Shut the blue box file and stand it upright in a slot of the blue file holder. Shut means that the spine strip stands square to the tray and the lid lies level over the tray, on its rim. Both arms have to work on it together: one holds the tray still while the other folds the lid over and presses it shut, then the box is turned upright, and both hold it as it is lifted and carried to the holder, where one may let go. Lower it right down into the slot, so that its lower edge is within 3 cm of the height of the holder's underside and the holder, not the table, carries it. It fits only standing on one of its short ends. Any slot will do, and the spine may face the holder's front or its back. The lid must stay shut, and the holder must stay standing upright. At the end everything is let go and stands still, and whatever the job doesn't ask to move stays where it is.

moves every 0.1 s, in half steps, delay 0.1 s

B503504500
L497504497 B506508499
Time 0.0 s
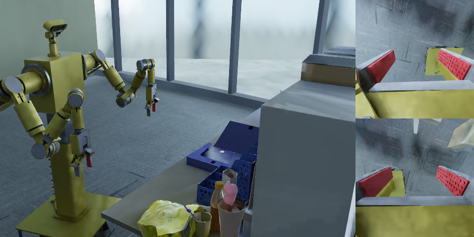C519 R394699624502600500468500405085e347670626 L455700830498600502470502405084e418671854 E500534

L497506497 B509512499
L499504498 B511514498
B511515498
B511515498
B511516498
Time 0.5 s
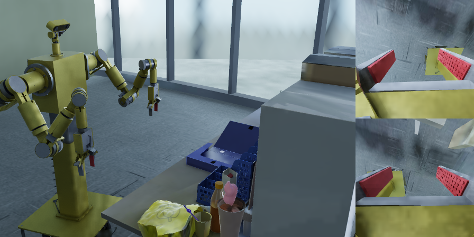C519 R398699626502600500468500405085e351670629 L459700833498600502470502405084e422671857 E500534

B511516497
B512516497
B512516498
B512515498
B512515498
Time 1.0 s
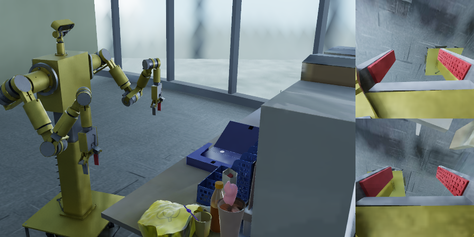C519 R402699630502600500467500406085e355670633 L465700836498600502469502405084e428671860 E500534

B511515497
B511515497
B511516497
B511516497
B512516498
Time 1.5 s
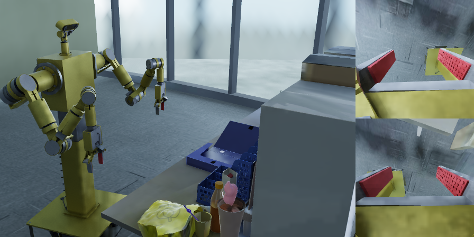C519 R406699633502600500467500406085e360670636 L470700839498600502469501405084e434671863 E500534

B512516498
B512515497
B512515497
B511515497
B511515497
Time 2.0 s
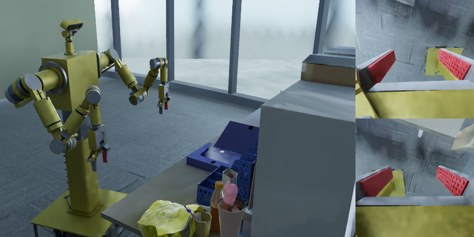C519 R410699636502600500466500406085e364670639 L476700842498600502468501405084e439671866 E500534

B511516498
B511516498
B512516497
B512515497
B512515497
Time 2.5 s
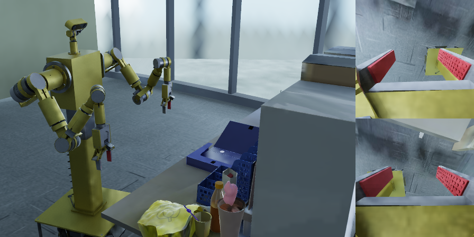C519 R415699639502600500465500406085e368670643 L481700844498600502468501405084e444671869 E500534

B511515498
B511516498
B511516497
B511516497
B512515497
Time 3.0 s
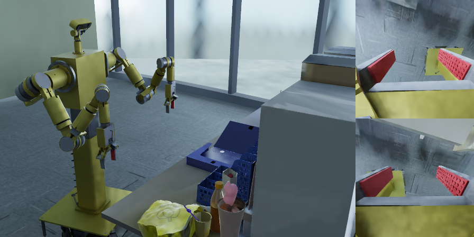C519 R419699643502600500465500406085e372670646 L487700847498600502467501406084e450671872 E500534

B512515497
B512515498
B511516498
B511516497
B511516497
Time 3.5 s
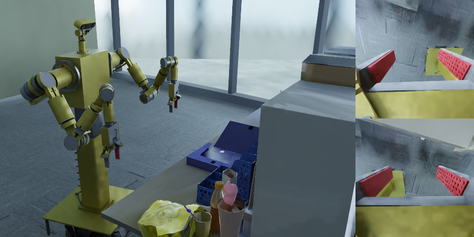C519 R424699646502600500464500407085e377670650 L493700850498600502466501406084e457671875 E500534

B511515497
B512515498
B512515498
B512516497
B511516497
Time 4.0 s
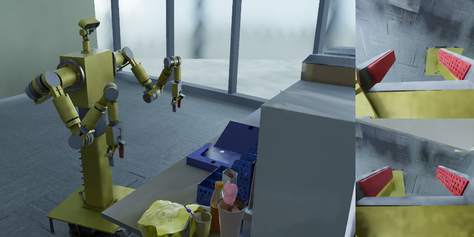C519 R428699649502600500464500407085e382670654 L499700853498600502466501406084e462671878 E500534

B511516497
B511515498
B511515498
B512515497
B512515497
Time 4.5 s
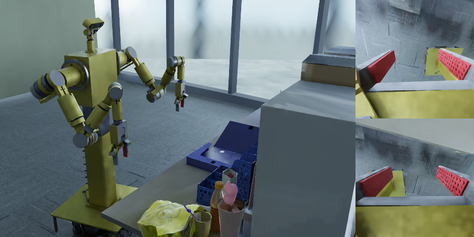C519 R433699652502600500463500407085e386670657 L504700856498600502465501406084e468671881 E500534

B512516497
B511516498
B511516498
B511516498
B511515497
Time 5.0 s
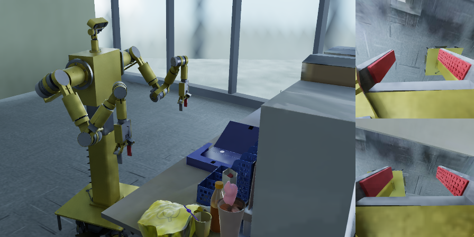C519 R437699656502600500463500407085e391670661 L510700859498600502465501406084e474671884 E500534

B512515497
B512515497
B512516497
B511516497
B511516498
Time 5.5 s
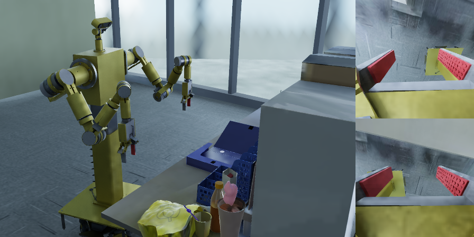C519 R442699658502600500462500407085e395670664 L516700861498600502464501407084e480671887 E500534

B511515498
B511515498
B512515497
B512516497
B512516497
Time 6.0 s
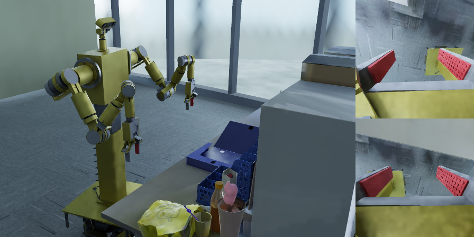C519 R446699662502600500462500408085e400670667 L521700864498600502464501407084e486671890 E500534

B511516497
B511516498
B511515498
B511515498
B512515497
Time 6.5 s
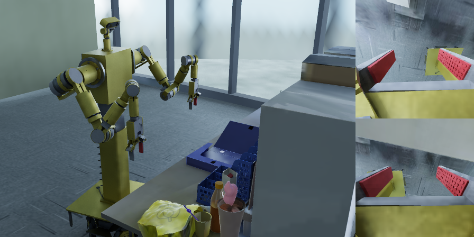C519 R451699665502600499461500408085e404670671 L527700866498600502463501407084e492671893 E500534

B512515497
B512516497
B511516497
B508512498
B505508499
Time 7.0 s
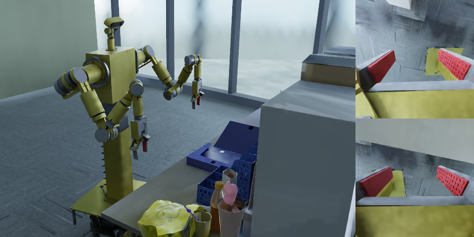C519 R455699667502600499460500408085e408670673 L532700868498600502462501407084e497671895 E500534

hold
hold
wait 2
Re500500500
R504498499502506499500e501500502
R507496495503512497500e503498501
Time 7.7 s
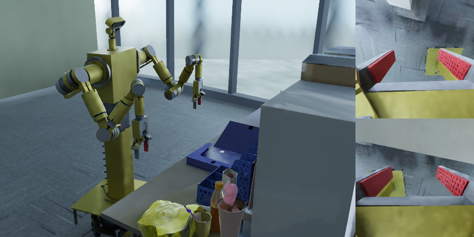C519 R456699668502600500459501409085e410670674 L534700869498600502462501407084e498671896 E500534

R510496494502518495500e501500502
R516492491504524494500e505498502
R517490489506528493500e506496504
R519488488507534491500e506496504
R522488485509538490500e507496506
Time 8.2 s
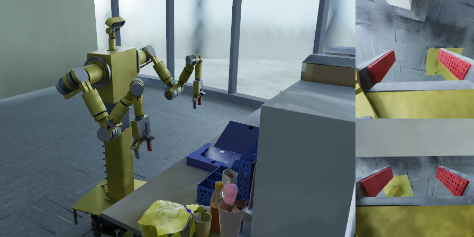C519 R459698666507600503441507420085e411670675 L534700869498600502462501407084e498671896 E500534

R523486482511542491500e509494507
R525484481513546490500e511494506
R526484479515550490500e512494508
R525484477517554489500e513494510
R527482476520558490500e513492510
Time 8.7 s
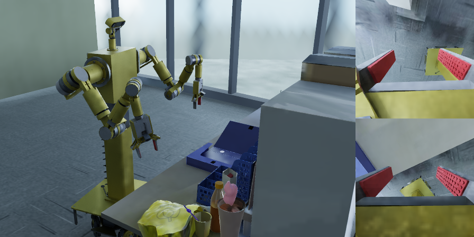C519 R467693660521597509411523461085e414668677 L534700869498600502462501407084e498671896 E500534

R526482474522560491500e515492509
R524484473524560490500e513492512
R523486471529564491500e514492514
R523488471531566492500e517490515
R522490474533566491500e517490517
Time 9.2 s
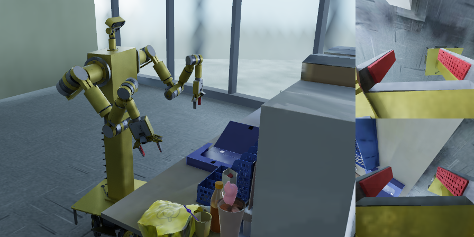C519 R474689652537592515409532527085e418666680 L534700869498600502462501407084e499671896 E500534

R520492475537566491500e517490517
R518494475541566494500e519486516
R516498476543566495500e519486516
R515502479546566497500e518486519
R515506483549564498500e519486520
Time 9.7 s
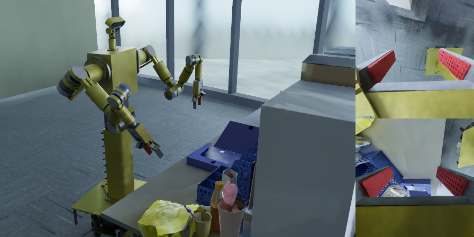C519 R478688645553582520450512586085e422662685 L534700869498600502462501407084e499671896 E500534

R514508488551562499500e520484522
R514512492554562500500e520484522
R514516497555560502500e520484524
R514520503557558503500e520482524
R516522509559556502500e521482526
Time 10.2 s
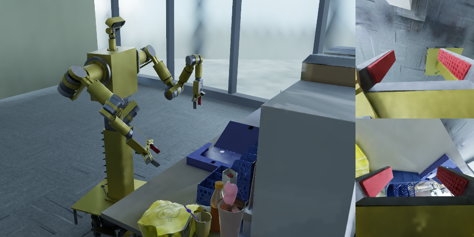C519 R482692643565572524502467594085e427658691 L534700869498600502462501407084e499671896 E500534

R517524515560552504500e519480525
R518526523562550505500e519480525
R520526529562548505500e519478527
R522528532561544508500e519478527
R522528539562540509500e517478526
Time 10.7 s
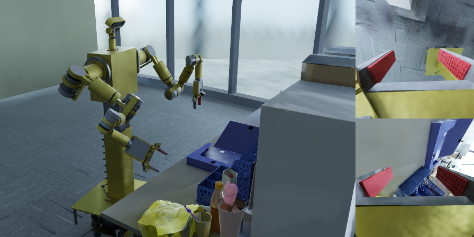C519 R486699648575561528544424547085e432653697 L534700869498600502462501407084e499671896 E500534

R522526545561538508500e517478526
R525524550561536508500e517476526
R526522554560532510500e516476524
R527522556558530511500e514478524
R528518558558528509500e513478523
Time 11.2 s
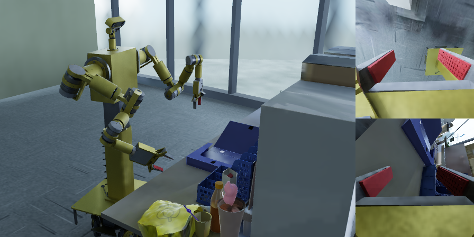C519 R493706661580550533558421480085e437647704 L534700869498600502462501407084e499671896 E500534

R527514562556524510500e513476521
R527512562552520511500e511478522
R527510562549518510500e510478520
R525508561548516511500e510478520
R524504559545514510500e507480519
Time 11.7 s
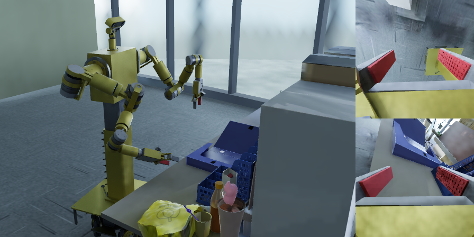C519 R500710677583540538555451433085e440641710 L534700869498600502462501407084e499671896 E500534

R523502558541512510500e507482519
R522500554538512508500e507482517
R520500550533510508500e506484515
R516498545529506508500e505486513
R514496540525506507500e504488509
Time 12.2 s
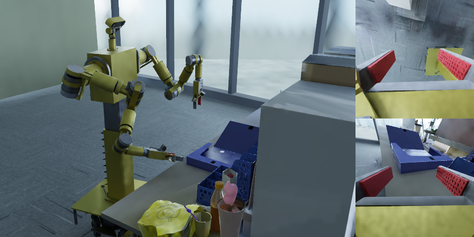C519 R506711693584533543549487414085e442636714 L534700869498600502462501407084e499671896 E500534

R513498532519504505500e503490507
R510498526516502502500e501494504
R505498517512502504500e501496504
R504498509507502501500e501496504
Re500498500
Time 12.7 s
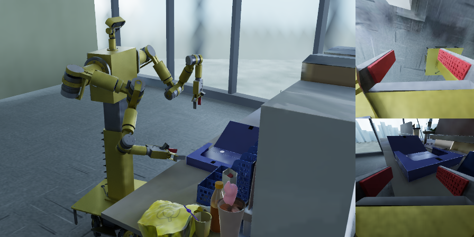C519 R508710699584530545547500412085e442634715 L534700869498600502462501407084e499671896 E500534

hold
hold
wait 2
L499502496498502501500e498502501
L501508487494506502500e496504500
L502516473490512502500e494506500
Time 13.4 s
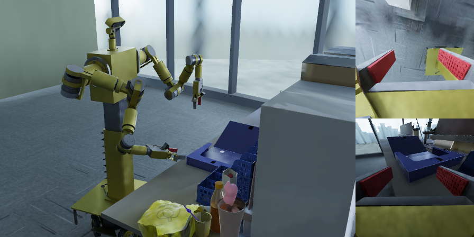C519 R508710700584529545547501412085e443634716 L534701868498600501460500408084e498671896 E500534

L501522461484518502500e490510502
L501526448480522504500e487512501
L501528437475526503500e485514500
L502528430470530501500e481516501
L504528423468530500500e478518500
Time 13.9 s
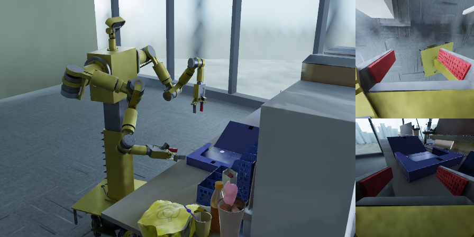C519 R508710700584529545547501412085e443634716 L535708852494598480439480423084e494674896 E500534

L503526417462530498500e477520501
L505520412459530495500e473522502
L510514412458526491500e472520500
L517508413456522487500e468522502
L524504419456520483500e468522502
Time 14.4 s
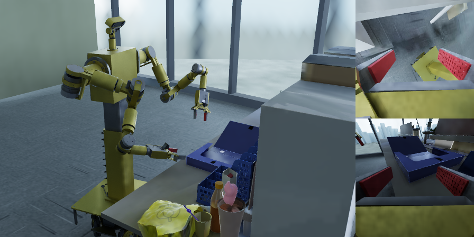C519 R508710700584529545547501412085e443634716 L538712827491583446419462456084e487680896 E500534

L529498428457516479500e467520503
L537492436458510476500e467520503
L544490448460504475500e467518503
L551490460464498474500e467518503
L556490473468494474500e468516502
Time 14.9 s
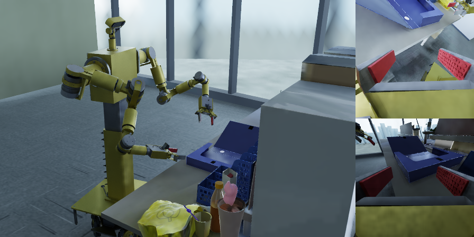C519 R508710700584529545547501412085e443634716 L550709810503557418407472477084e478685897 E500534

L559490487472492473500e470514501
L563494501476488473500e470514501
L560498510479484476500e470512501
L556500516485484478500e472512500
L550504523490484480500e477508501
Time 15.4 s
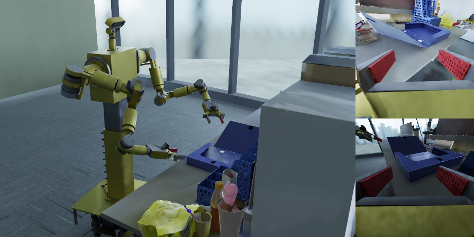C519 R508710700584529545547501412085e443634716 L567707810525534409405492471084e471688897 E500534

L544506523491484484500e479508502
L534508521495488487500e483506500
L525506518497492493500e489504500
L513502512499494496500e494502500
L503502503e494502500
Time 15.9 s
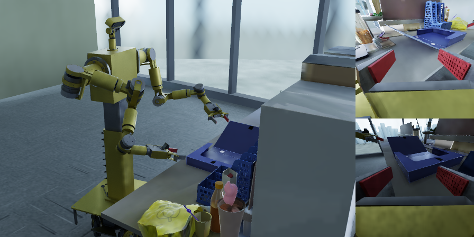C519 R508710700584529545547501412085e443634716 L576708815537526411408500461084e467690897 E500534

hold
hold
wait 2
R508508503 L504504490500500500460
R516516507 L509508479500500500460
R516520508 L507508475500500500460
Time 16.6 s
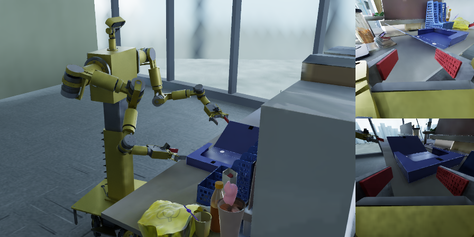C519 R510711700584529545547501412085e443634715 L577709814538526411408500461056e467690896 E500534

R517520510e504486479 L509506475500500500460
R517518510e507480474 L509508475500500500464
R521514504 L507508475500500500478
R517516506 L507506475
R516518509 L509506475
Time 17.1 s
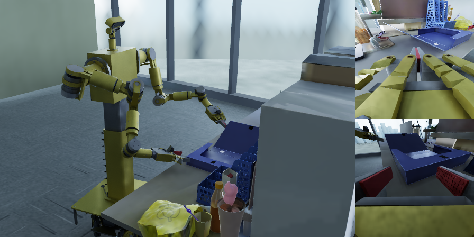C519 R515716703584529545547501412085e443633712 L579711808538526411408500460000e469689893 E500534

R519518510501498502500e503494480 L509506475
R517518510e503490475 L507508475
R521514504 L509508475
R519518505 L509506475
R516518509 L509506475
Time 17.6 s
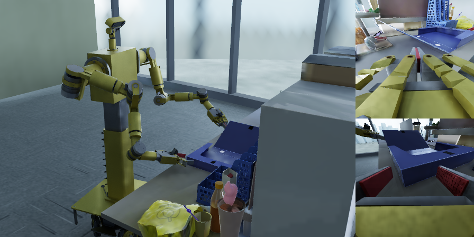C519 R521721705584530546548501412085e443633709 L581714800538526411408500460000e473687890 E500534

R516518509e500500483 L508508477e512496502
R514510507e501492480 L508506477e512496504
R512500504 L507506474
R510502504 L509506475
R509502505 L507504475
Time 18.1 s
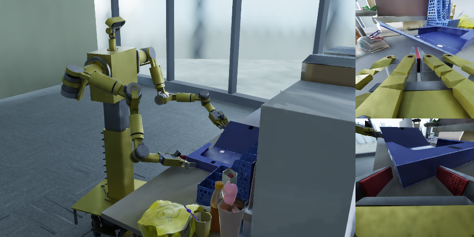C519 R524724707584530546547501412085e443634706 L584716794538527412408501460000e476685888 E500534

R507502506 L507504480
R507502506e502488484 L508504482
R505500502e503486480 L504502488
R503496497 L500494494e503502512
L498488494503500501500e502502516
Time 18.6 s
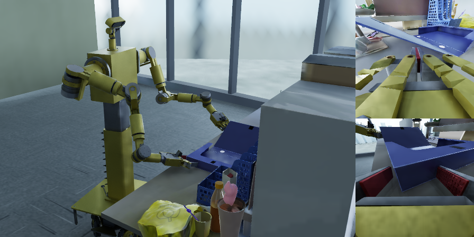C519 R525725708584530546547502412085e443633704 L585715788538526411408500461000e478684886 E500534

L495488493
L496488495503502501500
Re500492485 L499490496503502503500
Re501490482 L500490496
R503498497 L499490496504500499500
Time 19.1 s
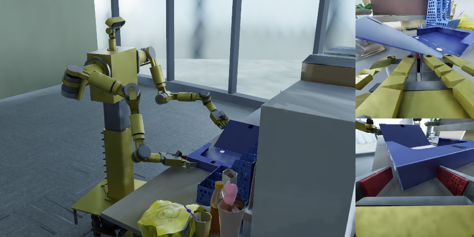C519 R525725708584530546547502412085e443632703 L584713788537529412408499461000e479684887 E500534

L499492496
L498494494503502501500e506498510
L499494496e510498513
L497494499
Re500490485 L497496499
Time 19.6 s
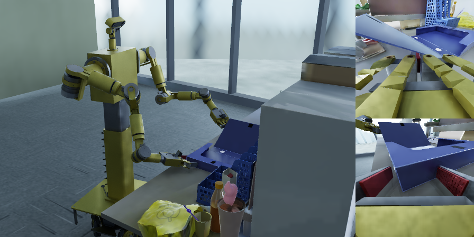C519 R525725708584530546547502412085e443631702 L584711786536531412407500462000e480684888 E500534

Re500490483 L499496498501500502500
R501496497 L499496498
L499496498
L499496498503500501500
L499496498
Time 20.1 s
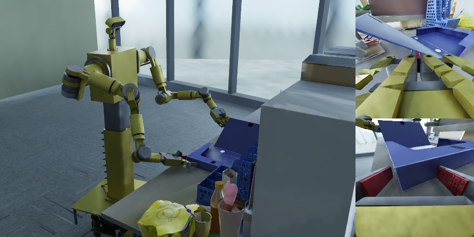C519 R525725708584530546547502412085e443631700 L584710787536532412407500462000e480684888 E500534

L499496498
L499496498e506498510
L499496498502502499500e508498510
Re499492487 L497498499
Re500492485 L499496498
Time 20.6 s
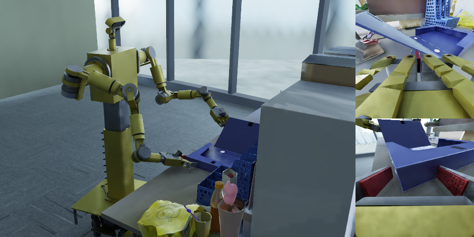C519 R525725708584530546548502412085e443630700 L583709786535533412407500463000e480683889 E500534

hold
hold
hold
hold
hold
hold
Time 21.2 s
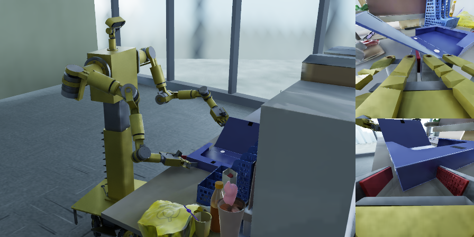C519 R525725708584530546547502412085e443630698 L583709786535533412407500463000e481683888 E500534

hold
hold
R502502499 L494494490505502502500
L490488480510504504500
R501500502 L491486478512504504500
R503500501497502499500 L489486478512504502500
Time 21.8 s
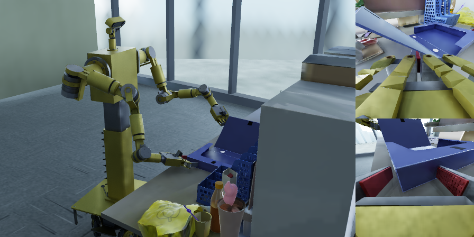C519 R526725708584530546547501412085e443629698 L582708784532541415407500464000e483681887 E500534

L488486477510506503500
L488488477510506504500
R502502499 L491484478512504502500
L491486478512504502500
L488492477510504503500e525482497
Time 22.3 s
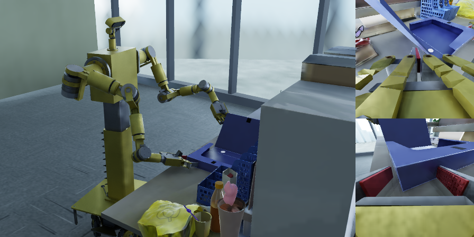C519 R526725708584530545547500412085e443629698 L579704778527550418405501469000e488677883 E500534

Re500494489 L486492476510504503500e521484498
R502500499e499494487 L481498475510506503500
L485496478510504503500
L487498484508502503500
L486496482507504501500
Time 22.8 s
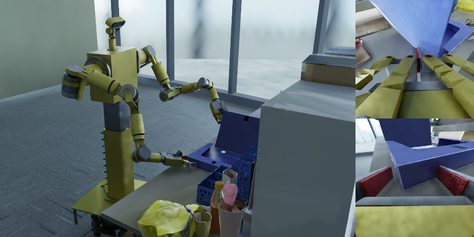C519 R526725708584530545547500412085e443629697 L575703772523558422404500472000e493673879 E500534

L485498478510504503500e521480494
L484498476510504503500e524476495
L485498480510504503500
L489498483507504501500
L491504484503492507540
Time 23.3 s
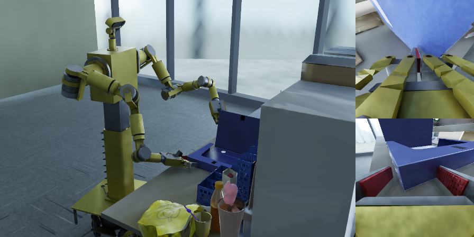C519 R526725708584530545547501412085e443629697 L571703767519565426403500475000e496669877 E500534

L491514482502478516540
L493512483501484513540e500500494
L491512484499486513534e504498500
L492518486500480517520
R500500500 L492512486500484511511
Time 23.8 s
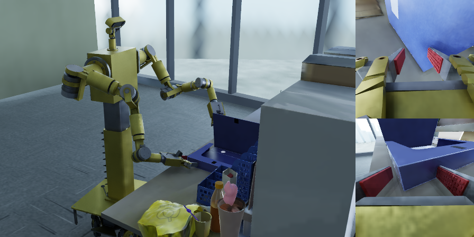C519 R526725708584530545547500412085e443629697 L569706763522568430411486458057e496668872 E500534

L491512484501486508526
Re500496489 L491518482501484513524e505494496
Re500496489 L491518482501486513518e512492502
R502500499 L492520486502488510505
L494516485500488511500
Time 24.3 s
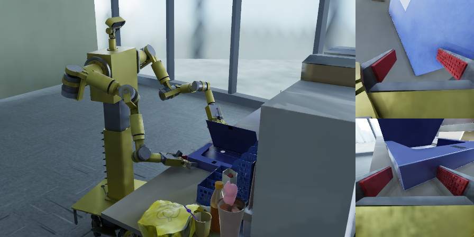C519 R526725708584530545547500412085e443628696 L567711759524572435419477445081e495667869 E500534

L492514486500488511500
L494512490501488508500e510492504
L495506493500494504500e520492518
L498506494501498502500
L497506493502494504500
